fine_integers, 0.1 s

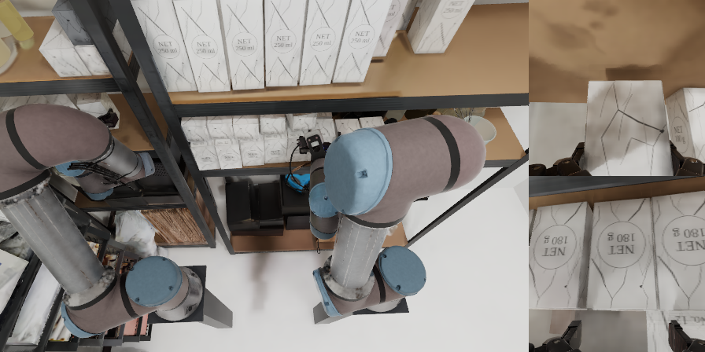R 429 -171 141, 94 -17 -30, 17 98 0, 87. L 594 602 98, 93 14 -34, -14 99 1, 78. Camera -147 26 876, 50 0 -86, -4 -100 -2
42934,-17089,14081,1635,18732,-1214,8722,59364,60223,9836,-1296,19111,1115,7829

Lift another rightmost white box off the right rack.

42825,-13236,15273,-392,18819,264,8757,66369,65255,8638,-443,19230,374,5960
